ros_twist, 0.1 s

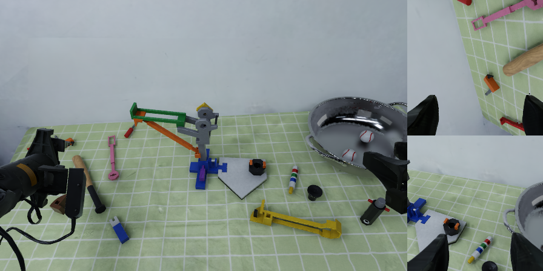R 234 -221 273, 87 27 -40, 29 -96 0, 42. L 352 332 162, 80 10 -59, -59 22 -77, 59. Camera 13 14 547, 71 4 -70, 0 -100 -7

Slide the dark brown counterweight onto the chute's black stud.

right_twist: {linear: {x: 0.000, y: 0.000, z: 0.000}, angular: {x: 0.00, y: 0.00, z: 0.00}}
right_gripper: {position: 0.042}
left_twist: {linear: {x: -0.057, y: 0.082, z: -0.028}, angular: {x: -0.29, y: 0.19, z: 0.62}}
left_gripper: {position: 0.060}
